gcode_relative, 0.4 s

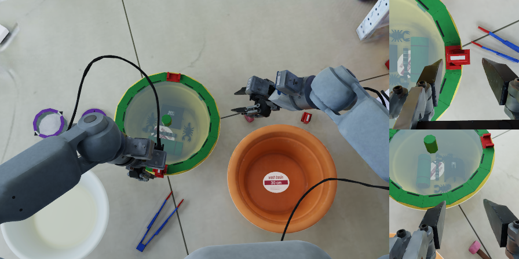R 471 -77 223, 17 64 -75, 96 -27 -1, 45. L 315 142 191, -7 -33 -94, -98 20 1, 45. Camera 112 53 1433, 23 -1 -97, -6 -100 0

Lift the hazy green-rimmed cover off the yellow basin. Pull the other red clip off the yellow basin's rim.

T1 G91 G1 X-15.2 Y104.3 Z-14.3 A0.9 B-0.2 C2.3 S45.7
T2 G91 G1 X-1.1 Y-0.6 Z0.4 A0.0 B0.0 C0.0 S45.6
